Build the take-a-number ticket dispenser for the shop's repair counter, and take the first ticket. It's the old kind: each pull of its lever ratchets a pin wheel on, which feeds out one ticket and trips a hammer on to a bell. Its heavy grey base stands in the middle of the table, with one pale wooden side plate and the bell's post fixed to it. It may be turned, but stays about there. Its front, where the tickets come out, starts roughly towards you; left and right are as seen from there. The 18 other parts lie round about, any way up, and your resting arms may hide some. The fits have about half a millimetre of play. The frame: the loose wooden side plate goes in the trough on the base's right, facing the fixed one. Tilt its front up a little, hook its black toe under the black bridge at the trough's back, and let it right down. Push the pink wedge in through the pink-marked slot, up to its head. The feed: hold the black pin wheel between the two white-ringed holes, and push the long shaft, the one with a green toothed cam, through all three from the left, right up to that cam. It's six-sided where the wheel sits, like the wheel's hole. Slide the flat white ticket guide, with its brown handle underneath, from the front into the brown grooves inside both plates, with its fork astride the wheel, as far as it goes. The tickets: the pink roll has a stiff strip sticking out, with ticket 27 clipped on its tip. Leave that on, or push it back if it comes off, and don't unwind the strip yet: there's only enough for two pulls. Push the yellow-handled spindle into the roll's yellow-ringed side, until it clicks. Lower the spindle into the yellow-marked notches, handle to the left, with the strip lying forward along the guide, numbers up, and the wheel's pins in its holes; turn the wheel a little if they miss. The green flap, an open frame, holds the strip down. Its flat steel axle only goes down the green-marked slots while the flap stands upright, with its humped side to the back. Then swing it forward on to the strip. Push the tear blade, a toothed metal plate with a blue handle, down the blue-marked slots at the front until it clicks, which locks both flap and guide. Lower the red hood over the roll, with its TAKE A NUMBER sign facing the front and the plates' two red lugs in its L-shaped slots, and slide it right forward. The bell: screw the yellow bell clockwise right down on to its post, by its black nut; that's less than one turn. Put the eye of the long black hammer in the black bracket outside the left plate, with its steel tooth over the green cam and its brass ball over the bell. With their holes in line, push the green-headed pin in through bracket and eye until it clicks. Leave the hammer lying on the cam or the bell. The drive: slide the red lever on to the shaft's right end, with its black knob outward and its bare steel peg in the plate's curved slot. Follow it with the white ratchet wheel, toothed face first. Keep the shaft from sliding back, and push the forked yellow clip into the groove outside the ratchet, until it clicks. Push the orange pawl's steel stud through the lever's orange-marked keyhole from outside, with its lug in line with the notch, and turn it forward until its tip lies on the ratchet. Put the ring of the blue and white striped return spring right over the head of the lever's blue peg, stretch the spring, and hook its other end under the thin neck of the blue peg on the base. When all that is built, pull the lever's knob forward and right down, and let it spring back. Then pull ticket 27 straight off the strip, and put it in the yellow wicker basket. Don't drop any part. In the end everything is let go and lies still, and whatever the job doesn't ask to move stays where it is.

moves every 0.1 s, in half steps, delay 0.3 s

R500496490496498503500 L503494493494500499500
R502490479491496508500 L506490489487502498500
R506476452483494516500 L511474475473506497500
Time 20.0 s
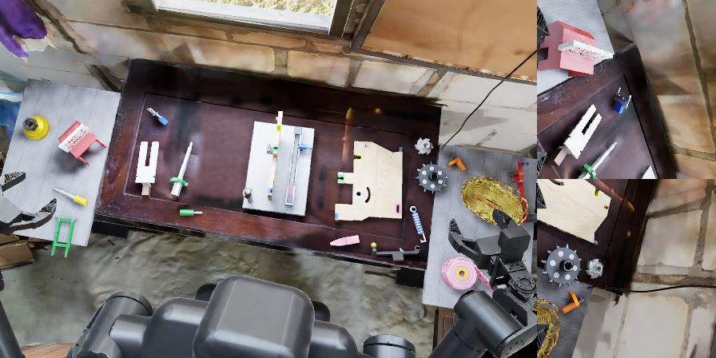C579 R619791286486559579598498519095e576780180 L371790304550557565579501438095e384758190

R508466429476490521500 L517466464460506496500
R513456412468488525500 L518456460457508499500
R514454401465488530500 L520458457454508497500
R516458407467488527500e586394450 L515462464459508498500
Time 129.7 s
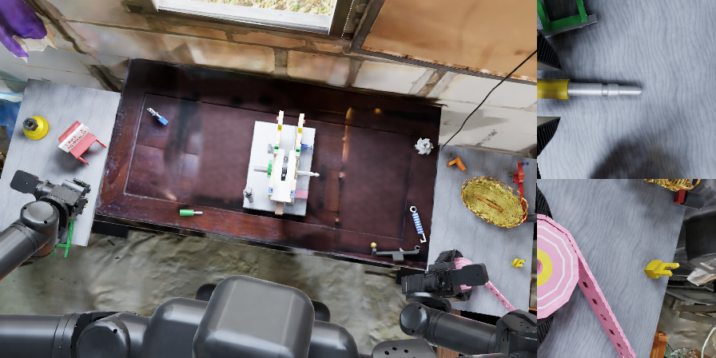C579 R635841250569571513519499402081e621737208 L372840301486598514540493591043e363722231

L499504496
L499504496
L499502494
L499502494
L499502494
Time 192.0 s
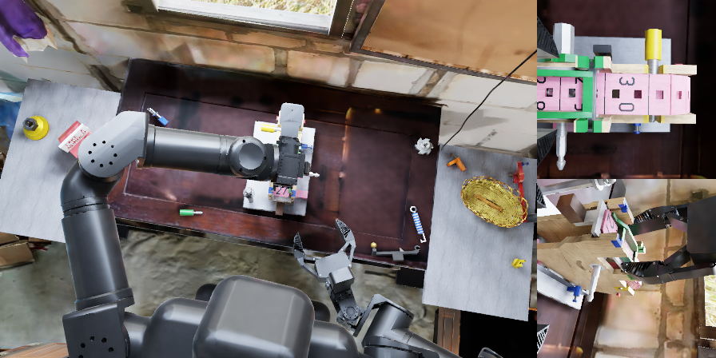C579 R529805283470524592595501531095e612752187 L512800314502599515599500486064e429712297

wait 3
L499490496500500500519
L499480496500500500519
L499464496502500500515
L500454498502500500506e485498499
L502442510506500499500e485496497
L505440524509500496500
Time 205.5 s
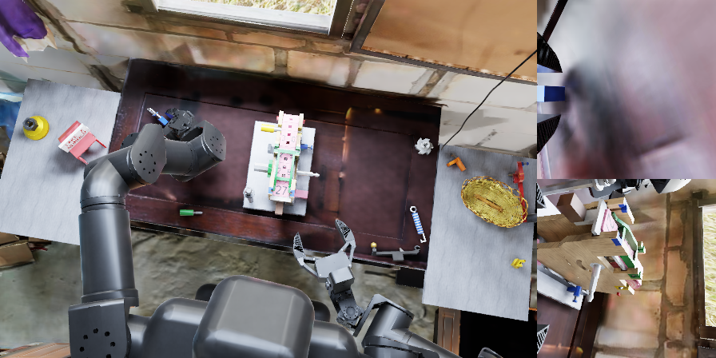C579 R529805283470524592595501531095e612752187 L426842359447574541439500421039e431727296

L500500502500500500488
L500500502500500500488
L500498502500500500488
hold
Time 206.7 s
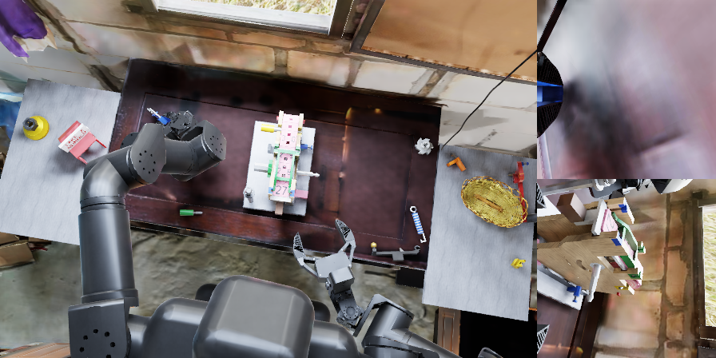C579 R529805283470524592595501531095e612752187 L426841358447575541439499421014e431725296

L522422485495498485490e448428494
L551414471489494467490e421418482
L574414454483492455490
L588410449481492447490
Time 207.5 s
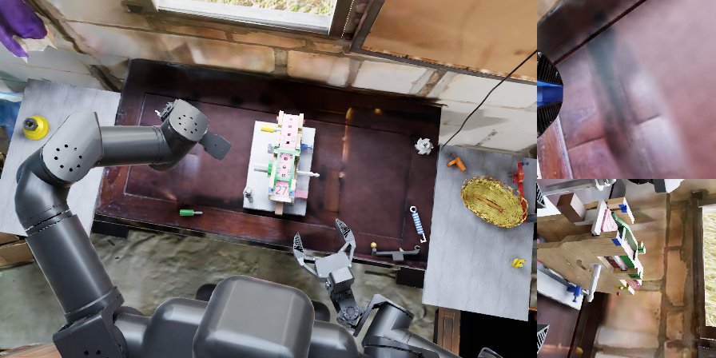C579 R529805283470524592595501531095e612752187 L441814346474593525445507417014e409701291

L592426442478490443490
L593432436478492443490
L590436439478490443490
L590442439478490443490
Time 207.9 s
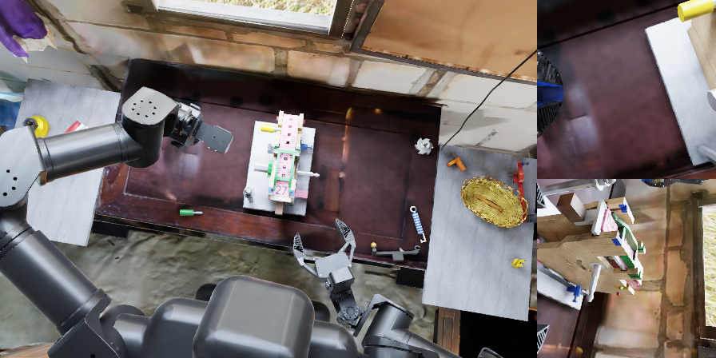C579 R529805283470524592595501531095e612752187 L459798334512599509456513411014e392700281

L588446439478490443490e463550469
L587450437476490444490e468554472
L587456437474490444490
L585462438476490444490
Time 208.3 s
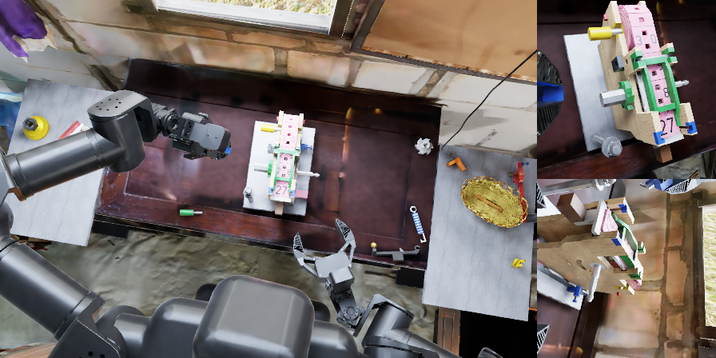C579 R529805283470524592595501531095e612752187 L478785321551586496468514406014e383705274

L583466438477490446490
L573476440478492451490
L566482446479492455490
L552502455483494465490e509554504
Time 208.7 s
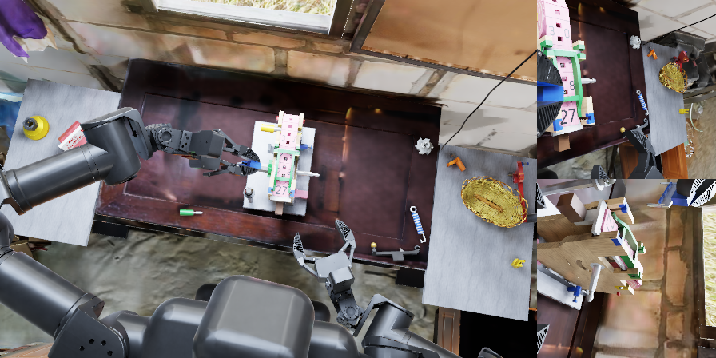C579 R529805283470524592595501531095e612752187 L497775309581557488480509403014e379715270

L539516463487496474490e513554505
L521530483491498487490
L507542494
L500534502
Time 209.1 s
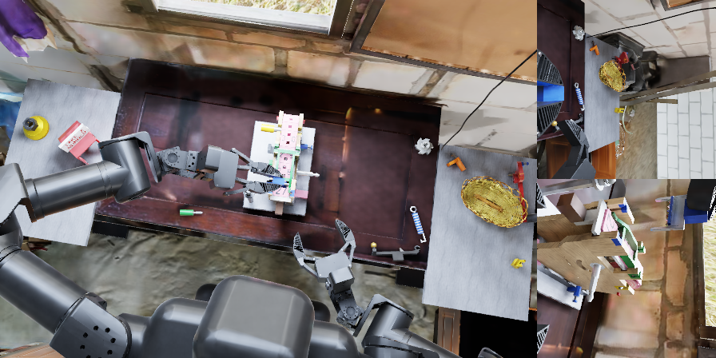C579 R529805283470524592595501531095e612752187 L509771299595529487486502401014e379723270

L500526500
L500512500
L500506500
hold
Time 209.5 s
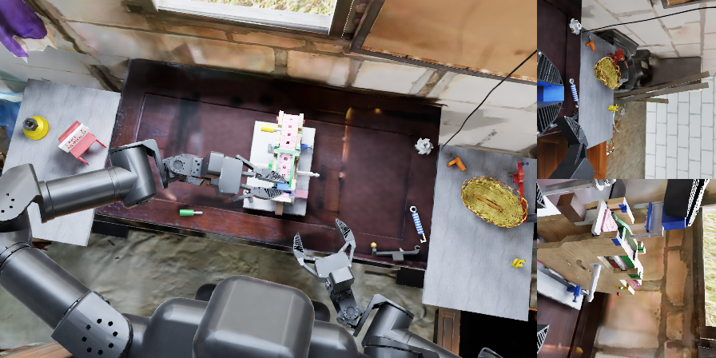C579 R529805283470524592595501531095e612752187 L511777298596525487486500401014e382728271

hold
L500506500
L498510500498500500490
L498508500
L500504500
L500512500
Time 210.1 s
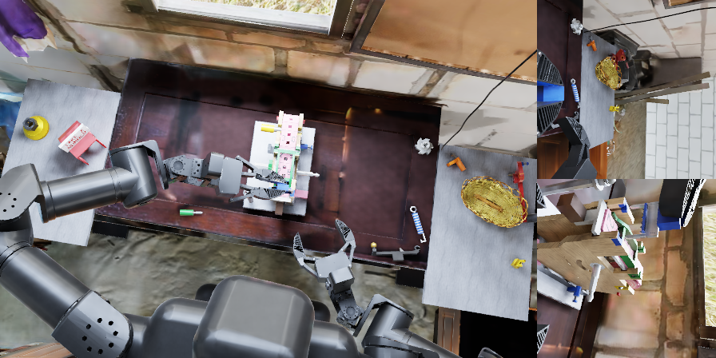C579 R529805283470524592595501531095e612752187 L511778298596526487486500401014e382729271

L500522500
L500530498
L500530498
L500528500
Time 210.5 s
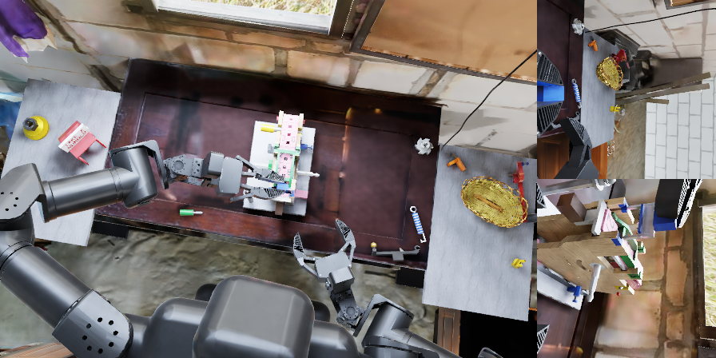C579 R529805283470524592595501531095e612752187 L511780298596525487486500401014e382729272

L500522500
L500518500
L500516500
L500514498
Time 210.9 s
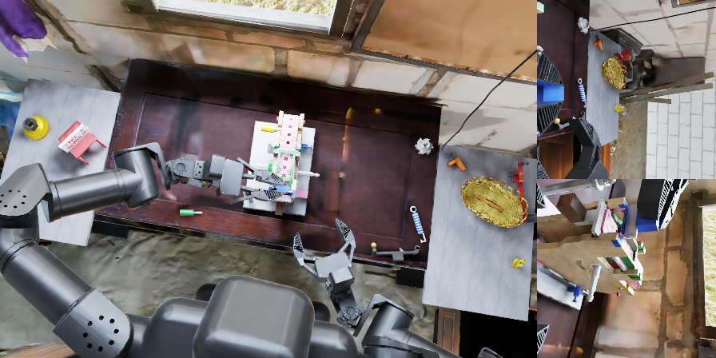C579 R529805283470524592595501531095e612752187 L511785298596525486486499401014e384732273

L500512498
L500512500
L500514500
L500512498
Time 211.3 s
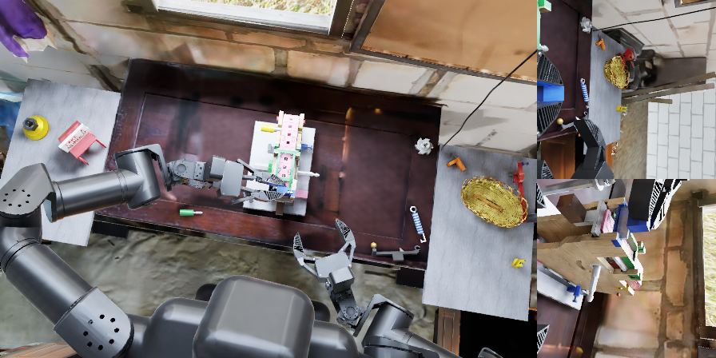C579 R529805283470524592595501531095e612752187 L511788298596525487486499401014e385733273

L500506498
hold
hold
hold
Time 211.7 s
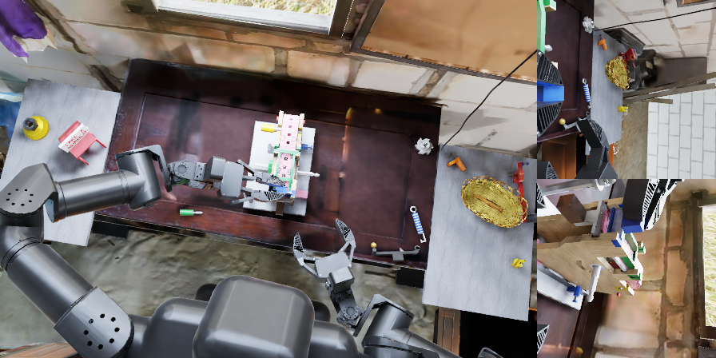C579 R529805283470524592595501531095e612752187 L511789298596525487486499401014e385734273

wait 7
L500502500500500500522
L500502500500500500522
L498502500500500500519
L499496504500500500508
L501496504
L501494504
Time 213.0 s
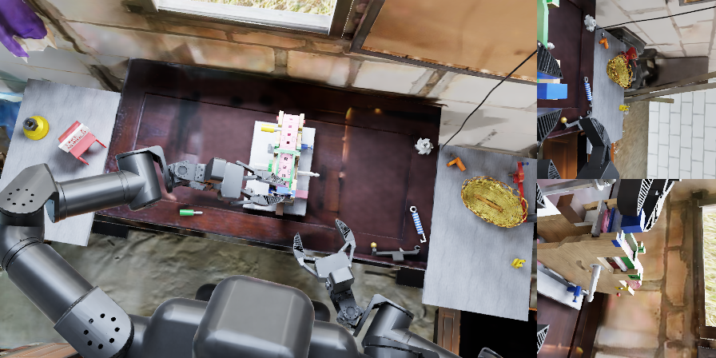C579 R529805283470524592595501531095e612752187 L511790297596526486486499401030e385734273

L501492504
L501492504
L501492504
L499494504
L499496504
L499496504
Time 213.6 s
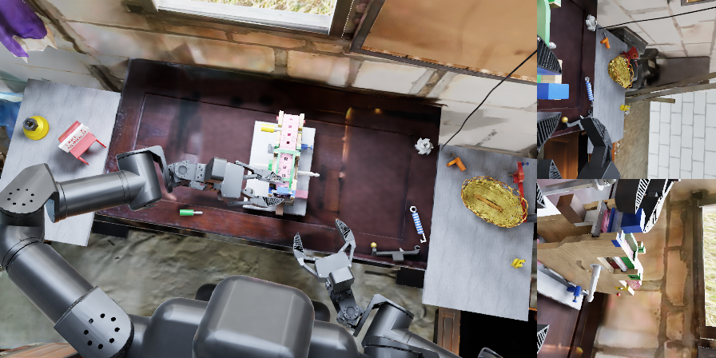C579 R529805283470524592595501531095e612752187 L511790297595526486486498401035e385734273

L499498504
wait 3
L491496504
L480494504
L467490507
L458486506
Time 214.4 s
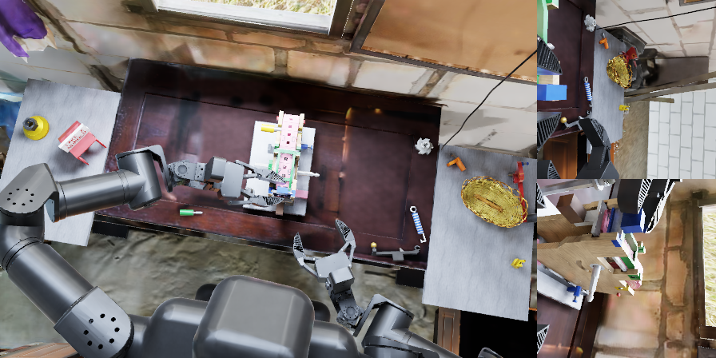C579 R529805283470524592595501531095e612752187 L511790297596526486486499401035e385734273

L443490512501496504500
L433492514499494506500
L407504525495486515500
L389512535491478524500
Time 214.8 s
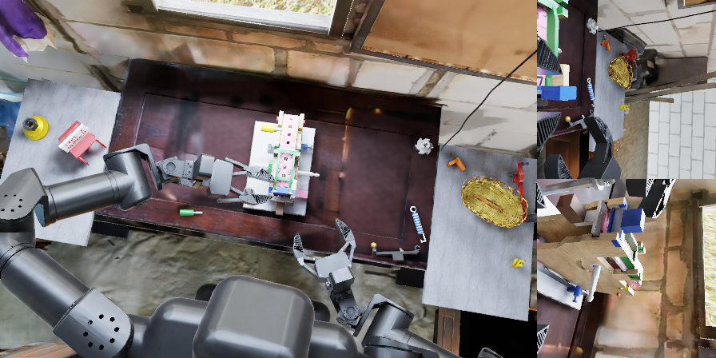C579 R529805283470524592595501531095e612752187 L503788299596526486486499401035e381731269

L379514539492476528500
L381512537491478526500e460474423
L381512539491476526500
L381516537491476526500
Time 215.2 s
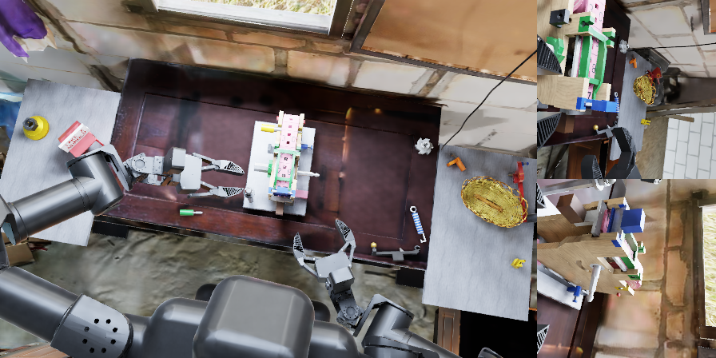C579 R529805283470524592595501531095e612752187 L484790304592539495498493400035e371725257

L380516533491476526500
L379512539492476528500
L377512539492476528500
L378510541493476528500
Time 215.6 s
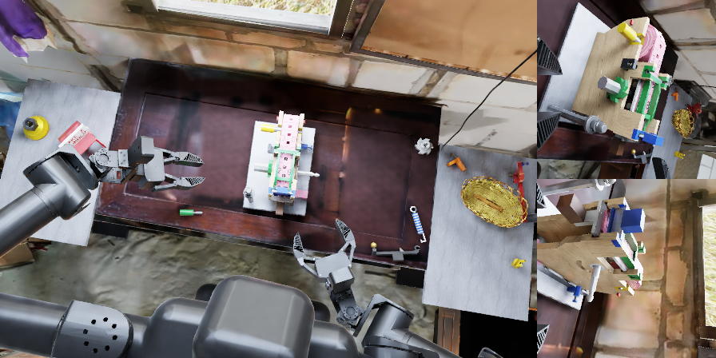C579 R529805283470524592595501531095e612752187 L459794311583556506516487402035e365720244

L376514542493476528500
L378514541492476528500
L377514539492476528500
L377512539491476526500
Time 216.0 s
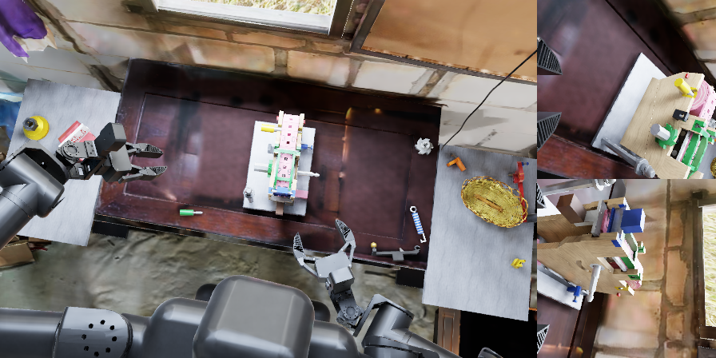C579 R529805283470524592595501531095e612752187 L434797318568572515535486407035e363717237

L375512540491476526500e503490516
L378514541492476528500e505492524
L388518533491478526500
L395518528491480524500
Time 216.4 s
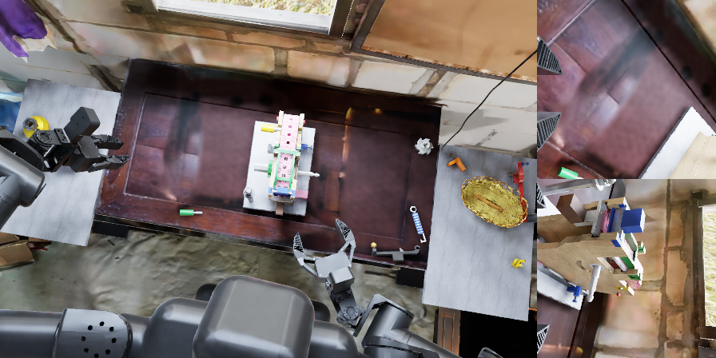C579 R529805283470524592595501531095e612752187 L409800326549585519553489416035e363716237

L411514524492482520500
L425512523495484517500
L441508520497488513500
L452506516496490511500
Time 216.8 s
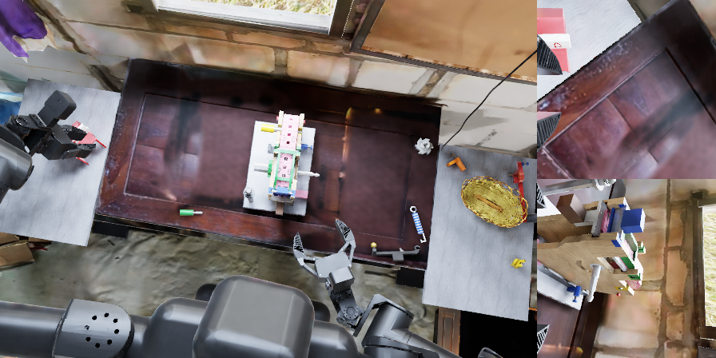C579 R529805283470524592595501531095e612752187 L386803333530593520566495425035e364716242

L470502512497494507500
L482502510499496504500
L491500506
hold
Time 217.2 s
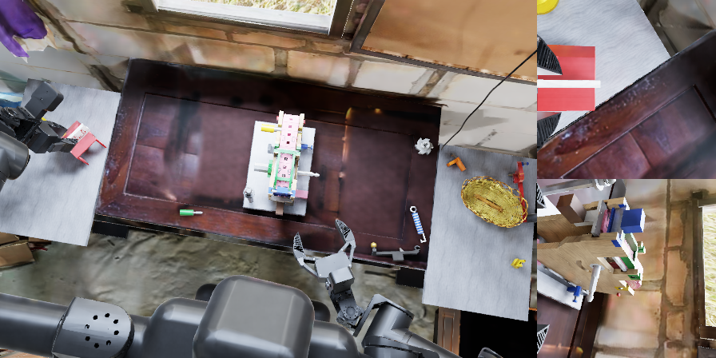C579 R529805283470524592595501531095e612752187 L374805336519596519573499431035e366718246

hold
hold
L503512505
L506524507
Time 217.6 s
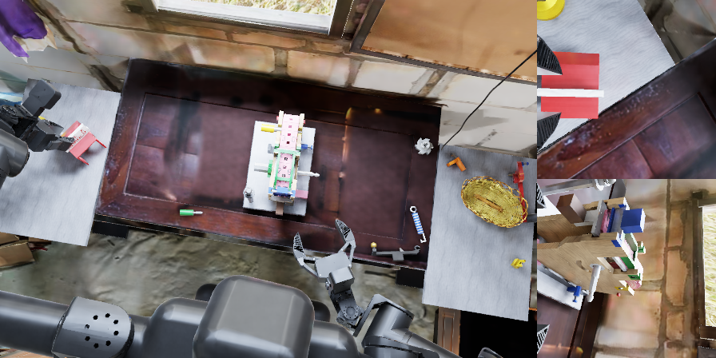C579 R529805283470524592595501531095e612752187 L373805336518597518574499432035e366718247

L509538504
L507542503
L507540503
L505536503
L504530501
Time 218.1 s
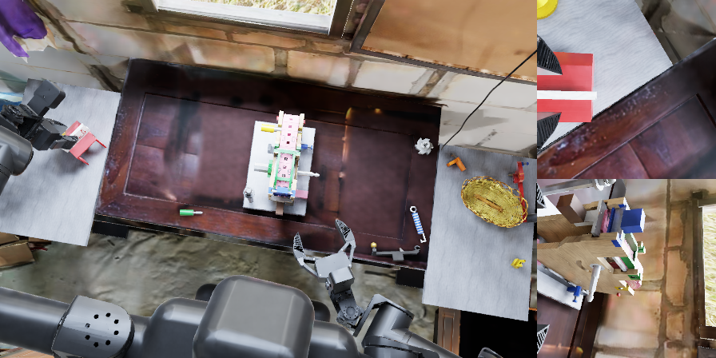C579 R529805283470524592595501531095e612752187 L374810338518597519573500432035e367719249

L502526500
L500518498
L502514498
L502508498
